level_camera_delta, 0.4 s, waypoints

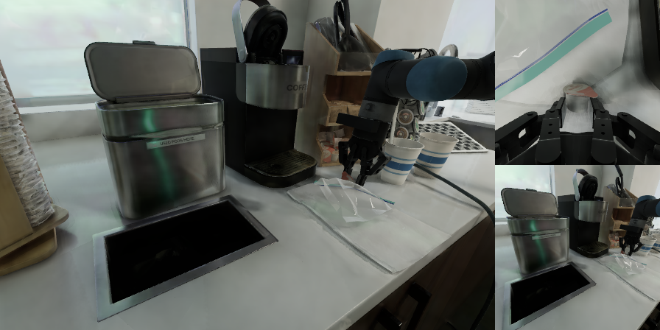R 283 284 557, -16 98 -10, -54 0 84, 29. Camera 307, 1 41 91, 100 -2 0

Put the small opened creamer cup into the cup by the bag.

R505472502500502500497
